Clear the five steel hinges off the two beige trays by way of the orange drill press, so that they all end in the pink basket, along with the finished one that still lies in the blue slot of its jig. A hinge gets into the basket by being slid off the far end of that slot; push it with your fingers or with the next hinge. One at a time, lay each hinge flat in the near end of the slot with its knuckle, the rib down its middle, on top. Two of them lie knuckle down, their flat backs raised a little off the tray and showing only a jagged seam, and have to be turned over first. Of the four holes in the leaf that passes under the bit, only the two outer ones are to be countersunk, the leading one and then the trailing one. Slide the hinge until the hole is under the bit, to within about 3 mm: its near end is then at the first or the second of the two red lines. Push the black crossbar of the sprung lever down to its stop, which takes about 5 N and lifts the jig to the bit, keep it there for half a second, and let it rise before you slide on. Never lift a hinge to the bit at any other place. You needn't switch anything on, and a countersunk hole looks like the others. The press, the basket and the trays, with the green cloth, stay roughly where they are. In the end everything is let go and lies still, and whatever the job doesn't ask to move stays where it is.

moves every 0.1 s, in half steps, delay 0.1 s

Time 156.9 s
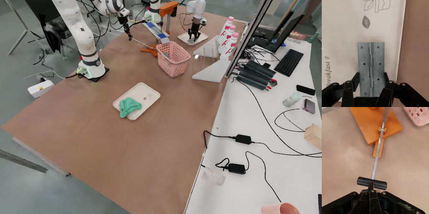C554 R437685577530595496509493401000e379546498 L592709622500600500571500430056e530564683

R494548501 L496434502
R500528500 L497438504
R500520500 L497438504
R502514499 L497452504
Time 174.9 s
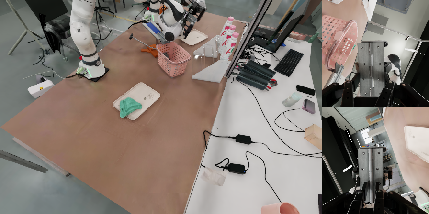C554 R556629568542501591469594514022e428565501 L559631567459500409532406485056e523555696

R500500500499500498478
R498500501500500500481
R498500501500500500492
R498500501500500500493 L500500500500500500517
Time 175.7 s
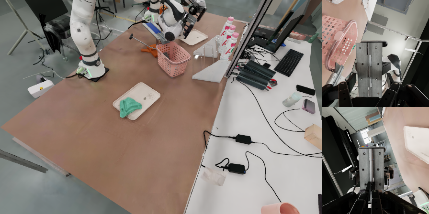C554 R556630568541502591468594512007e427564500 L559630567459500409532406486072e523555696

R461496446478490518493 L521498559
R453496443476488519493 L522496570502500499516
R449500448478488518493 L520494566500500500516
R447506453475490517493 L515492560500502500514
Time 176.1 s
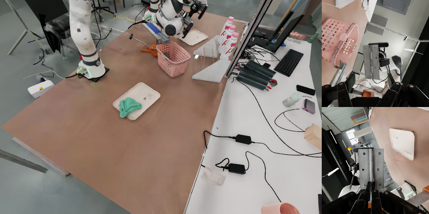C554 R548630557534521592457590495007e421559496 L564630579459500409531406486079e523553700

R445502454475490517493 L513492556
R442498457475490517493 L508492547
R441504458476490514493 L504492538
R440506461475492513493 L500496527
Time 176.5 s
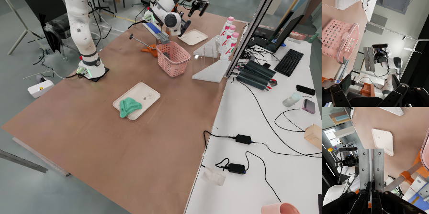C554 R537631548524541588448582476007e412553492 L567628589458499409531406486088e521551704

R438504462476492514493 L502496521
R435502468475492513493 L500498513
R435504468475492513493 L498500505
R431506475475496513493
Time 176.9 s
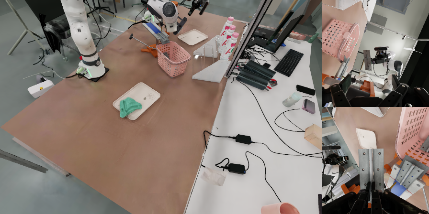C554 R524632541514557581443571459007e403549489 L568627592458499409531406486088e520551706

R431504479476496510493
R430504491477496507493
R430506495477498507493
R431508506477500507493
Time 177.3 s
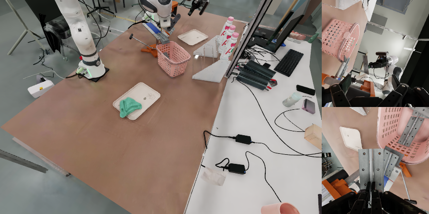C554 R510633538506571570440559446007e392546485 L568627592458500409531406486088e520551706

R433508514477500507493
R438508525477500507493
R444508531476502506493
R448508540478504505493
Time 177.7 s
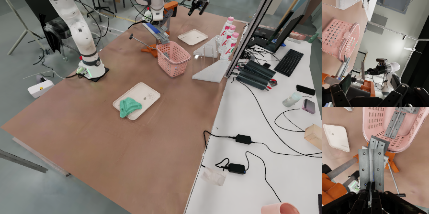C554 R496635542502582557438546437007e382545482 L568627593458500409531406486088e520551706

R453508544479504502493
R460508549479504502493
R465508551479506504493
R470506556479508504493
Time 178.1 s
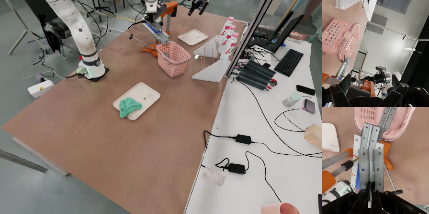C554 R486637552501590544435534432007e378545483 L568627593458500409531406486088e520551706

R474506556479508502493
R481508559480510501493
R484510562480512501493
R490512559480512501493
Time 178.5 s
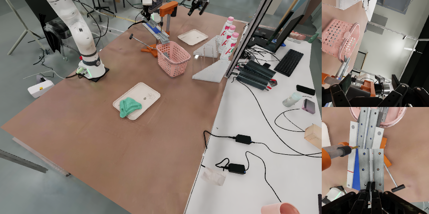C554 R480639565501595531430523432007e379545487 L568627593458500409531406486088e520551706

R491510563481512503493
R497512564483512502493
R502512562483512502493
R505514563483514502493
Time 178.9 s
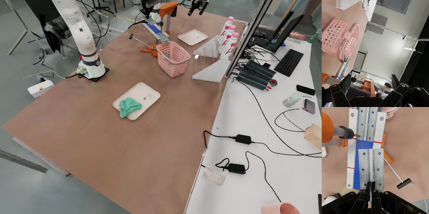C554 R477642579502598519424514436007e385546494 L568627593458500409531406486088e520551706

R509516563481516503493
R514520558483516502493
R514520549486514503493
R512514532489510501493
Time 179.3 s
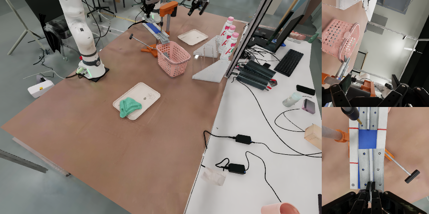C554 R478646592501600507418505444007e396549503 L568627593458500409531406486088e520551706

R510512524492506502493
R507514519494506501493
R508518516494506501493
R508514512496504500493
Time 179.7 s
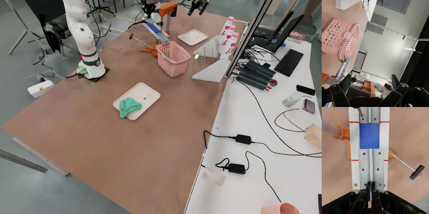C554 R480650597500600502415501447007e402552508 L568627593458500409531406486088e520551706

R506508508
R506508504
R505510504497502499493
R505512506
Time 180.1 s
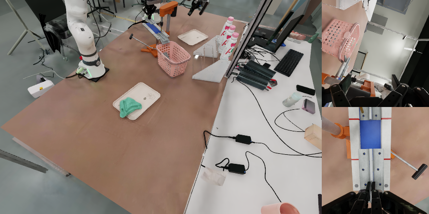C554 R480653598499600501414500448007e404554510 L568627593458500409531406486088e520551706

R505510506
R505506502
R506502499
R504500498
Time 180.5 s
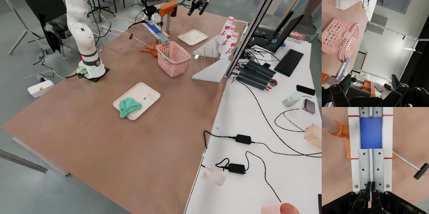C554 R480655600499600500414500449007e405555511 L568627593458500409531406486088e520551706

R504498498
R504498498
R504498498
hold
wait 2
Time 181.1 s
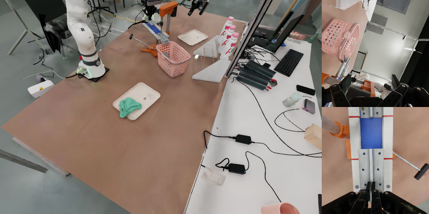C554 R481655599500600500414500449007e406555511 L568627593458500409531406486088e520551706

hold
R504518498
R504536495
R505544497
R502536499
R500520500
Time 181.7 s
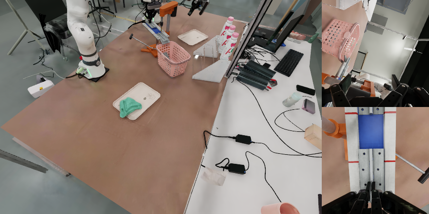C554 R481661599500600500414500449007e407556512 L568627593458500409531406486088e520551706

R500516500
R500510500
R500506500
R500500500500502500515
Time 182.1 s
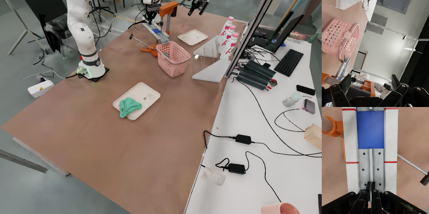C554 R481664599500600500414500449007e408556513 L568627593458500409531406486088e520551706

R500500500500502500515
R499484503499494494514
R496470506497486490505
R489476514495476485478
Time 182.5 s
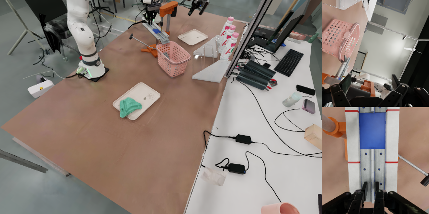C554 R482662599503600499415502447022e407556513 L568627593458500409531406486088e520551706

R488496515491470482478
R491510518490470480482
R491504518492470479492
R493500517492470479500
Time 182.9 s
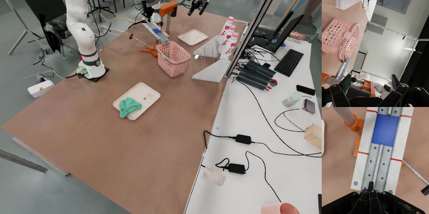C554 R480660603516599495430508429000e403555513 L568627593458500409531406486088e520551706

R490502516492470479500
R490504516492470479500
R491502518492468479500
R490500516492468479500
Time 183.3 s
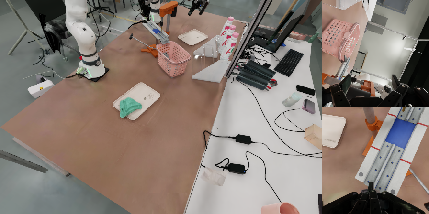C554 R478660607532594495450512414000e401554514 L568627593458500409531406486088e520551706

R490502516493470481500
R490502516495470480500
R490502516494470479500
R490502516492468479500
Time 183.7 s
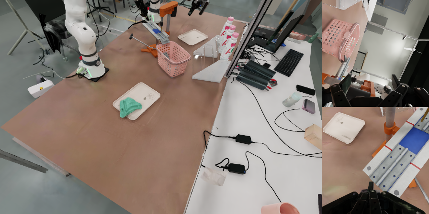C554 R476660611547588499474512404000e398553514 L568627593458500409531406486088e520551706

R490502516492470479500
R495504516492470479500
R493508513494470479500
R493510513495470480500
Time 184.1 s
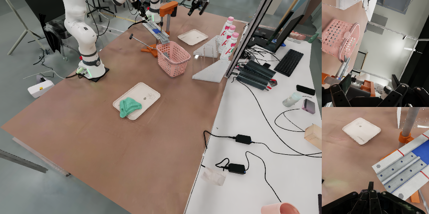C554 R474660615559580506499508400000e396553514 L568627593458500409531406486088e520551706

R494510510493468481500
R499508503494472483500
R503510496496476484500
R511506478498488492500
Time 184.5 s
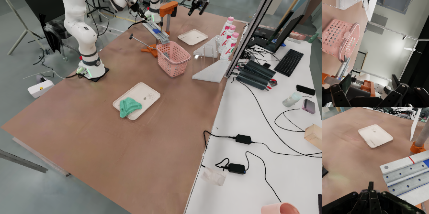C554 R474662617567572516522501402000e396552513 L568627593458500409531406486088e520551706

R518502464
R523498457
R521500458
R524504454
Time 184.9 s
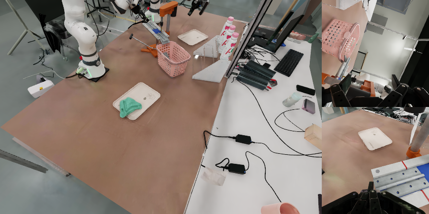C554 R478662610569571517525500403000e395551510 L568627593458500409531406486088e520551706

R527502451
R526502446
R523502452
R514504470
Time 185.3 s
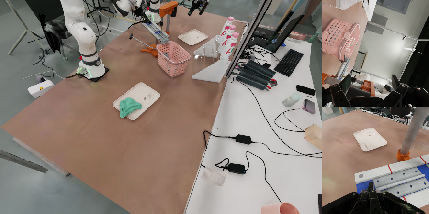C554 R484662600568571517525500403000e395550506 L568627593458500409531406486088e520551706

R511502477
R509502478
R511502474
R510504479
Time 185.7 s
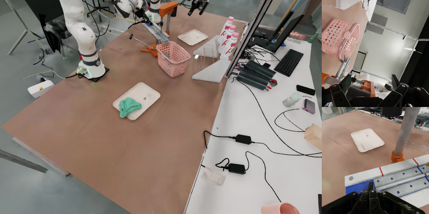C554 R487662595568571518525500403000e395549504 L568627593458500409531406486088e520551706

R506502486
R505504484
R504504482
R505504484
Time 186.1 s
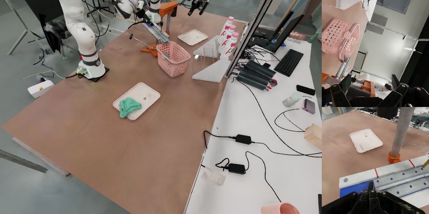C554 R488662592568571518525500403000e395549503 L568627593458500409531406486088e520551706

R504504487
R504504489
R502504490
R499502494
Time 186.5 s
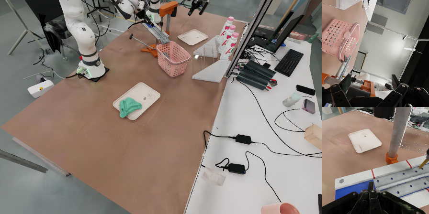C554 R489662590568571518525500403000e395549503 L568627593458500409531406486088e520551706

R498504496
R498504496
R498502496
R498502496
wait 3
